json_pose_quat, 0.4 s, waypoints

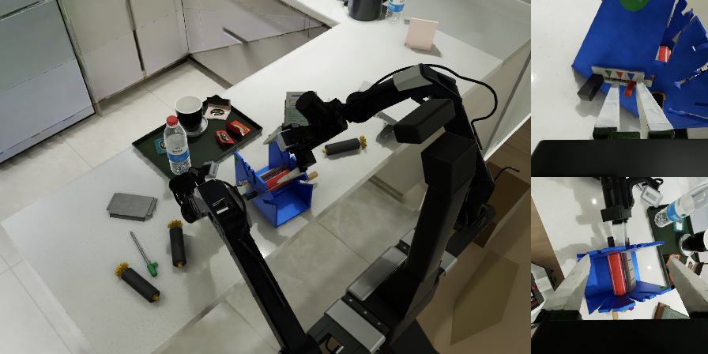R 387 33 209, 51 53 -67, 86 -29 43, 98. L 468 79 63, 1 -95 -31, -73 -22 65, 20. Camera -235 649 1148, 48 -45 -75, -69 -73 0
{"right": {"position": [0.387, 0.033, 0.209], "rotation": [0.038, -0.693, -0.596, -0.404], "gripper": 0.098}, "left": {"position": [0.468, 0.079, 0.063], "rotation": [0.537, 0.744, -0.319, 0.239], "gripper": 0.020}}

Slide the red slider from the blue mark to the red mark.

{"right": {"rotation": [0.038, -0.692, -0.596, -0.405], "gripper": 0.099}, "left": {"position": [0.468, 0.079, 0.064], "rotation": [0.539, 0.741, -0.324, 0.236], "gripper": 0.000}}
